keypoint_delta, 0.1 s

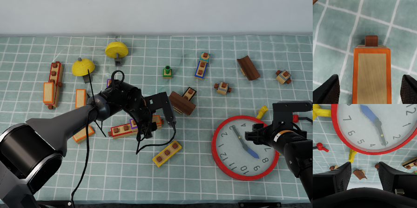R 296 713 239, 3 85 52, -100 4 -1, 47. L -23 798 294, 25 97 7, 24 1 -97, 55. Camera 852, 0 92 40, 100 0 0

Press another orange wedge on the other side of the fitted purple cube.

R501494500506496505497497506 L500500501501499494499499503
